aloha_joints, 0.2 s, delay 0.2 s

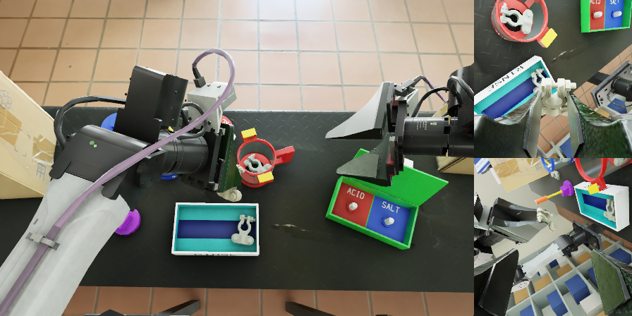R joints -12 95 81 -70 -62 20, 304 -136 240, 24 85 -47, -33 -39 -86, 86. L joints -18 81 73 -50 30 -7, 272 46 206, 29 -62 -73, -43 -77 48, 29. Camera 102 30 702, 38 1 -93, 1 -100 0
[-0.318, 1.407, 1.270, -0.866, 0.524, -0.122, 0.33, -0.211, 1.653, 1.415, -1.220, -1.076, 0.342, 0.98]

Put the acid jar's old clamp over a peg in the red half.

[-0.286, 1.352, 1.020, -0.058, 0.897, -0.250, 0.00, -0.134, 1.618, 1.134, -0.640, -1.350, 0.955, 0.98]
